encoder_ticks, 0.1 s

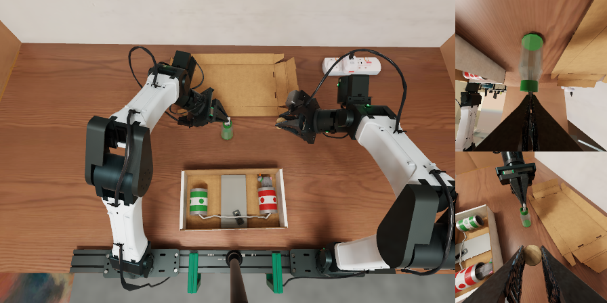R joints -1 98 65 -35 -52 -61, 368 -128 163, 26 78 -57, 95 -33 -1, 26. L joints -14 125 97 -55 49 -102, 400 27 110, -10 -74 -66, 100 -9 -5, 6. Camera 65 30 790, 32 -1 -95, 0 -100 1
2033,3162,2791,1649,1456,1349,26,1890,3474,3154,1418,2609,887,6

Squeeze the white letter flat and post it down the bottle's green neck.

2033,3162,2791,1649,1456,1349,15,1890,3476,3157,1415,2607,886,0
